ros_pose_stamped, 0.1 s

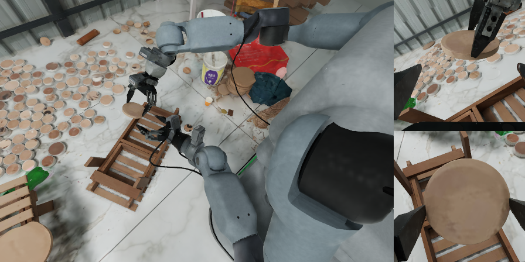R 499 223 292, -7 67 -73, 99 10 -1, 87. L 426 222 299, 97 19 -17, 10 -90 -42, 100. Camera 84 395 933, 25 -40 -88, -69 -71 13
right_pose: {position: {x: 0.4991, y: 0.2233, z: 0.2924}, orientation: {x: -0.626, y: -0.690, z: -0.242, w: 0.272}}
right_gripper: {position: 0.0865}
left_pose: {position: {x: 0.4265, y: 0.2222, z: 0.2992}, orientation: {x: -0.760, y: 0.096, z: -0.611, w: 0.200}}
left_gripper: {position: 0.1004}

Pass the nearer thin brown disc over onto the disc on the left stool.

right_pose: {position: {x: 0.4980, y: 0.2262, z: 0.2885}, orientation: {x: -0.625, y: -0.691, z: -0.242, w: 0.270}}
right_gripper: {position: 0.0749}
left_pose: {position: {x: 0.4317, y: 0.2164, z: 0.2994}, orientation: {x: -0.759, y: 0.099, z: -0.612, w: 0.198}}
left_gripper: {position: 0.1014}
